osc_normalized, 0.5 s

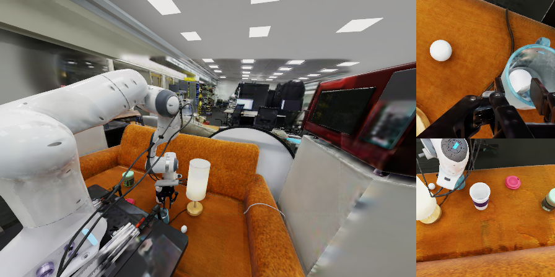R 359 -34 122, -44 -28 -85, -49 87 -4, 33. Camera -65 -427 817, 87 33 -35, 39 -92 10

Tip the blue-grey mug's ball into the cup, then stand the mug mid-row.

[-0.046, -0.032, -0.093, -0.001, 0.010, 0.005, 0.23]
